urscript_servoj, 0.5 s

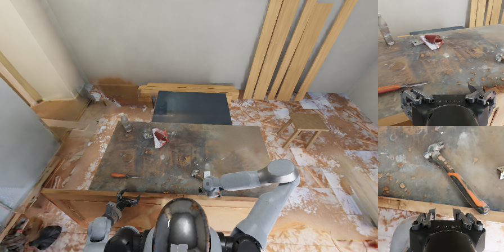R joints -139 -53 78 128 157 -3 56, 337 -123 116, 20 2 -98, 12 -99 0, 38. L joints 128 -72 -75 -137 -27 30 31, 307 341 177, 81 -21 -55, -27 -96 -3, 102. Camera -52 -9 1251, 66 0 -75, 3 -100 2
servoj([-2.4226, -0.9316, 1.3601, 2.2305, 2.7340, -0.0482, 0.9792]) # right
rq_move(159) # right
servoj([2.2311, -1.2568, -1.3044, -2.3891, -0.4767, 0.5183, 0.5454]) # left
rq_move(0) # left

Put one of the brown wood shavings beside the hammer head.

servoj([-2.6892, -1.1113, 1.6260, 2.0065, 2.9072, -0.0411, 1.1559]) # right
rq_move(199) # right
